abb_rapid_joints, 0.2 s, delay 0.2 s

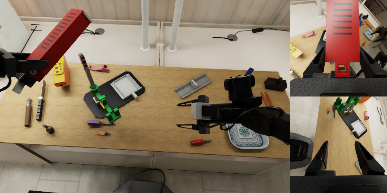R joints 17 108 -60 8 49 -72, 318 -97 229, 17 84 -51, 93 4 37, 55. L joints 16 102 -94 43 -54 20, 367 295 397, 60 -66 -46, -57 -75 33, 64. Camera 40 -6 774, 53 4 -85, 7 -100 0
T_ROB_R: MoveAbsJ [16.6,108.4,-59.6,7.5,49.1,-71.5], vmax, fine, tool0;
T_ROB_R: g_MoveTo 54.8;
T_ROB_L: MoveAbsJ [16.3,102.4,-94.0,42.8,-54.0,19.5], vmax, fine, tool0;
T_ROB_L: g_MoveTo 64.1;

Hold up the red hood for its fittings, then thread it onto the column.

T_ROB_R: MoveAbsJ [18.3,104.7,-58.5,7.8,49.3,-77.8], vmax, fine, tool0;
T_ROB_R: g_MoveTo 55.8;
T_ROB_L: MoveAbsJ [10.1,100.8,-91.5,43.4,-57.6,19.3], vmax, fine, tool0;
T_ROB_L: g_MoveTo 53.3;
